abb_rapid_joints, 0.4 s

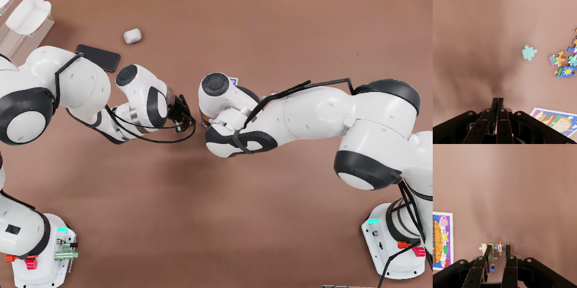R joints 72 35 -14 -112 9 148 149, 337 9 21, 6 -1 -100, -99 9 -6, 24. L joints -25 28 -28 -132 -54 174 -85, 361 79 29, 0 -42 -91, 100 3 -1, 0. Camera -187 17 1302, 34 -1 -94, -3 -100 0
T_ROB_R: MoveAbsJ [71.6,34.6,-13.8,-111.8,9.3,147.9,148.6], vmax, fine, tool0;
T_ROB_R: g_MoveTo 24.2;
T_ROB_L: MoveAbsJ [-25.4,28.2,-28.0,-131.9,-54.4,174.2,-85.4], vmax, fine, tool0;
T_ROB_L: g_MoveTo 0.0;

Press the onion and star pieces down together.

T_ROB_R: MoveAbsJ [53.2,28.4,5.9,-126.4,28.9,174.2,121.0], vmax, fine, tool0;
T_ROB_R: g_MoveTo 0.4;
T_ROB_L: MoveAbsJ [-33.8,30.2,-21.9,-126.7,-50.7,172.4,-92.0], vmax, fine, tool0;
T_ROB_L: g_MoveTo 0.1;
